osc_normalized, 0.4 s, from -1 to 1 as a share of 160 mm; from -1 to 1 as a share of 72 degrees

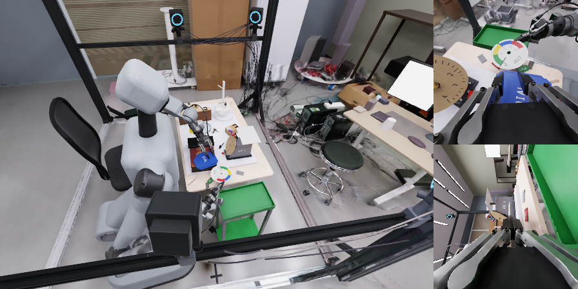R 332 6 50, 74 67 -2, -2 -1 -100, 3. L 292 178 110, 31 -63 -72, -91 -42 -1, 30. Camera 126 -650 1070, 17 68 -71, 97 -23 1

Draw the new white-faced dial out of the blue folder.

[0.000, -0.001, 0.002, 0.000, 0.000, 0.000, 1.00, 0.001, -0.002, -0.004, -0.001, 0.002, 0.003, 0.41]
